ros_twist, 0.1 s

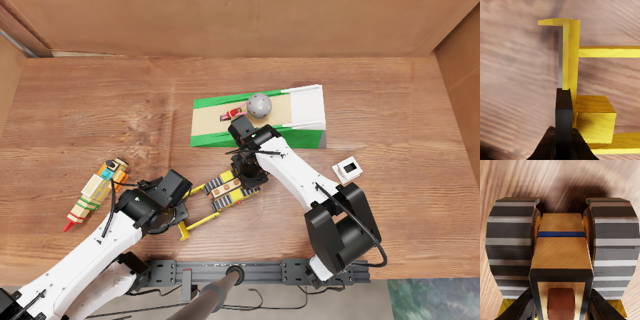R 258 -40 76, -12 23 -97, -90 -44 0, 31. L 156 154 83, 10 1 -99, 45 -89 4, 8. Camera 53 -33 850, 33 0 -95, -1 -100 0

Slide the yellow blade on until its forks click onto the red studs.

right_twist: {linear: {x: 0.000, y: 0.000, z: 0.000}, angular: {x: 0.00, y: 0.00, z: 0.00}}
right_gripper: {position: 0.000}
left_twist: {linear: {x: 0.000, y: 0.000, z: 0.000}, angular: {x: -0.01, y: -0.01, z: 0.02}}
left_gripper: {position: 0.000}
